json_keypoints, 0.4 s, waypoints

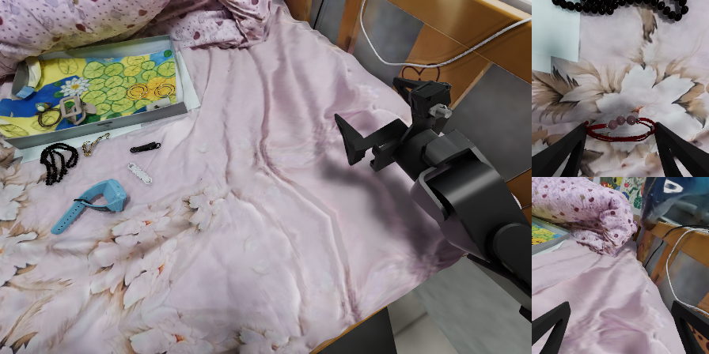R 492 -131 140, 91 42 -5, 41 -85 33, 99. L 405 541 42, -11 -2 -99, -80 -60 10, 67. Base. Camera 218 27 401, 48 0 -87, 0 -100 0
{"right": {"points": [383.3, -180.7, 146.4, 467.8, -80.0, 120.6, 516.6, -181.4, 160.0]}, "left": {"points": [418.2, 543.3, 161.1, 370.6, 515.2, 46.1, 439.8, 567.2, 37.6]}, "base": [0.0, 0.0, 0.000]}

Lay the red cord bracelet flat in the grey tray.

{"right": {"points": [383.6, -181.0, 146.1, 468.0, -80.2, 120.4, 516.9, -181.7, 159.6]}, "left": {"points": [425.0, 542.3, 186.4, 383.2, 515.5, 70.7, 443.6, 561.8, 63.4]}}
